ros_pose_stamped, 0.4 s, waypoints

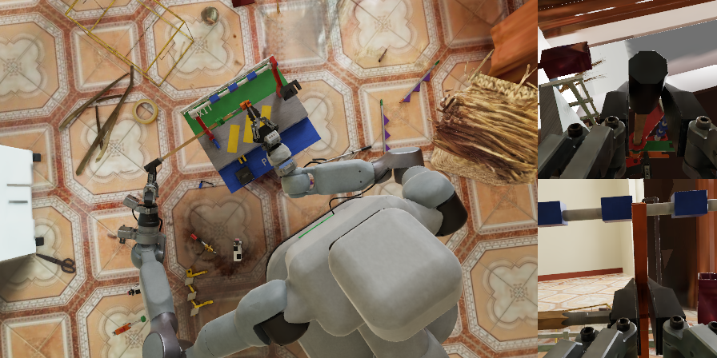R 499 -17 439, 97 -3 24, -2 -100 -1, 8. L 508 338 415, 74 -65 20, -26 0 96, 22. Camera 223 91 1533, 4 -3 -100, -56 -83 0
right_pose: {position: {x: 0.4988, y: -0.0168, z: 0.4388}, orientation: {x: 0.615, y: -0.011, z: 0.788, w: 0.006}}
right_gripper: {position: 0.0080}
left_pose: {position: {x: 0.5080, y: 0.3384, z: 0.4154}, orientation: {x: 0.596, y: 0.210, z: 0.380, w: 0.675}}
left_gripper: {position: 0.0219}

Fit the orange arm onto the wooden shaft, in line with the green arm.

right_pose: {position: {x: 0.4989, y: -0.0040, z: 0.4381}, orientation: {x: 0.616, y: -0.011, z: 0.788, w: 0.006}}
right_gripper: {position: 0.0032}
left_gripper: {position: 0.0000}
